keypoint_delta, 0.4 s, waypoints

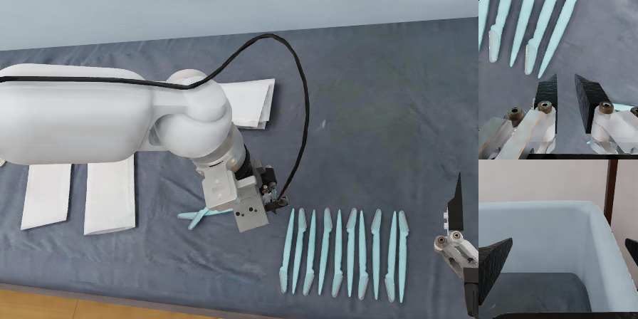R 111 485 208, 14 -3 99, 99 3 -14, 97. L -201 796 328, 8 100 -5, -98 6 -21, 16. Camera 858, -27 84 46, 95 30 0

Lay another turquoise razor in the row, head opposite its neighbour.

L479489514499500486491502523
